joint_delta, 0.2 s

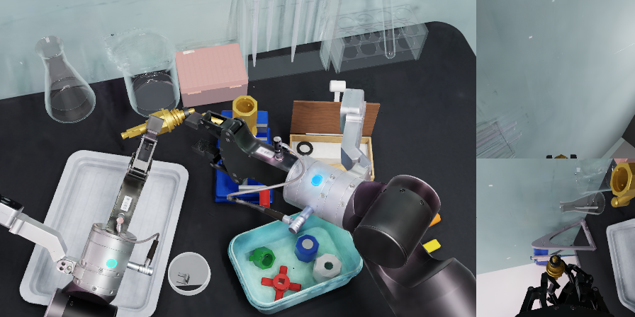R joints 14 9 -19 -103 116 17 -37, 516 38 238, 68 70 -22, -21 -10 -97, 38. L joints -24 26 47 -69 -110 -13 -51, 541 97 233, 73 -46 50, -59 -7 80, 24. Camera 98 59 852, 52 -8 -85, -15 -99 0

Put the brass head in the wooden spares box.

R505513489500509489506501 L507497502506521463498486
